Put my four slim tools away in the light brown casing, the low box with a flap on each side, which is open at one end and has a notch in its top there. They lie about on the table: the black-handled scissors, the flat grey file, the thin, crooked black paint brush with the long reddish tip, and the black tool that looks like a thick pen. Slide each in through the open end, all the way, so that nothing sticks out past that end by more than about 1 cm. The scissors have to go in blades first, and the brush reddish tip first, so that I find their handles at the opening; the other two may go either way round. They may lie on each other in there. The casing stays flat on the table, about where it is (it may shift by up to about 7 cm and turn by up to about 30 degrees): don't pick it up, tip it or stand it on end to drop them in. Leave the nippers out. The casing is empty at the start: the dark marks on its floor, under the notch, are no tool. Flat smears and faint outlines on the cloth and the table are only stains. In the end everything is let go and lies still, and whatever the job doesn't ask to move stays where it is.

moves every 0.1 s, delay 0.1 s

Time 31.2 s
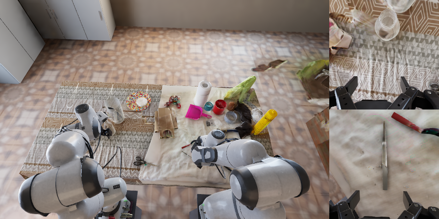C557 R566799342494599489555512583089e580639282 L403772372500600500600500508088e432639277

hold
hold
hold
hold
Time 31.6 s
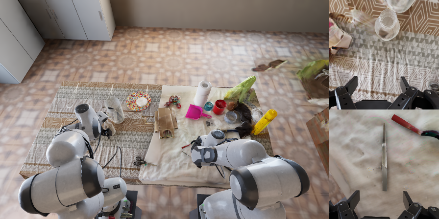C557 R566799343493599490555512583089e580639281 L403772372500600500600500508088e432639277

hold
hold
R501508499502500499460
R501517501504499498460
R501520500503499497460
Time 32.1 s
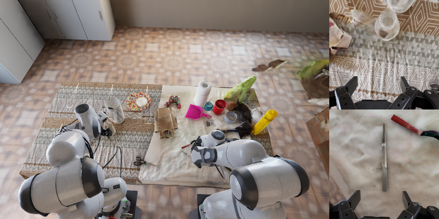C557 R566800343494600493555510583077e579640283 L403772372500600500600500508088e432639277

R501522499502499497460
R501519500500500498467
R501515500499500499476
R501511501499500499486
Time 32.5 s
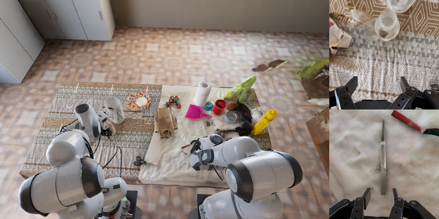C557 R566804342495600495554507584040e578640288 L403772372500600500600500508088e432639277

R501507502499500499495
R500505503
R500503504
R500503504
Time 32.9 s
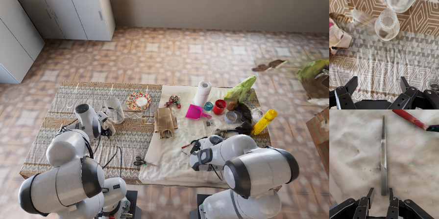C557 R567805342496600495554507584035e577641290 L403772372500600500600500508088e432639277

R500503504
R500503504499500500466
R500503503499500500466
R500502502499500500468
R500501501500500500478
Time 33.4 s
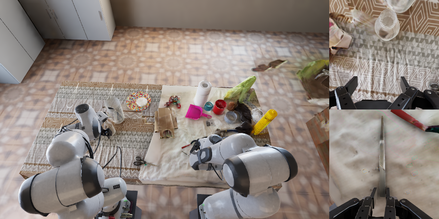C557 R566806343496600494554507584013e577641291 L403772372500600500600500508088e432639277

R500500499500500500488
R500500498500500500489
R500500498500500500489
R500500498500500500489
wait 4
R495488501499502500490
R490476503499504501490
R478470508500510500490
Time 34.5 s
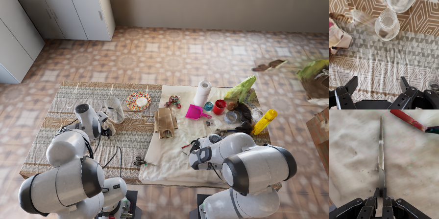C557 R566805343496600493555508583011e576641290 L403772372500600500600500508088e432639277

R466466514502514499490
R464468515503515498490
R461471512503517497490
R460475511503520496490
